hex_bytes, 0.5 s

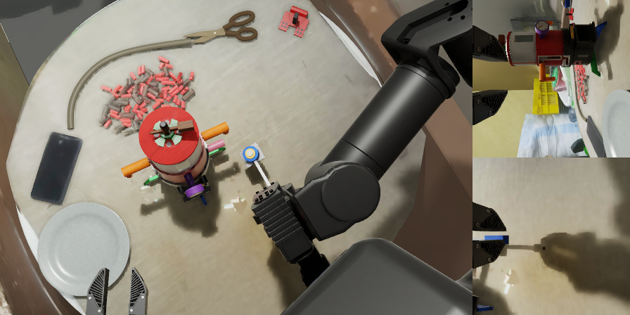R 73 906 124, 7 95 30, -85 22 -48, 12. L -181 792 -12, -1 15 99, -100 -3 -1, 40. Camera 1005, 0 98 22, 100 0 0

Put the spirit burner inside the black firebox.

9A4A877FD75A7C18E6FFF8008008008008008009E0
